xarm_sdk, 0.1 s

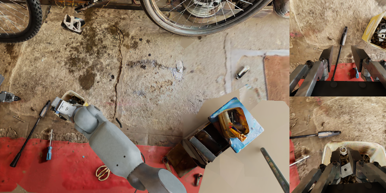R 490 216 121, 28 65 -71, 91 -40 -1, 16. L 494 366 224, 14 -6 -99, -11 -99 5, 36. Camera 322 -163 1028, 25 -1 -97, 4 -100 2
right.set_servo_cartesian([490.0, 216.2, 120.9, -179.2, -44.6, 65.6])
right.set_gripper_position(132)
left.set_servo_cartesian([494.4, 366.5, 224.3, 177.1, -8.6, -5.8])
left.set_gripper_position(301)

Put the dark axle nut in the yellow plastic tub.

right.set_servo_cartesian([491.9, 210.5, 99.0, -179.6, -44.0, 65.7])
right.set_gripper_position(0)
left.set_servo_cartesian([494.4, 366.3, 224.1, 177.1, -8.5, -5.8])
left.set_gripper_position(299)
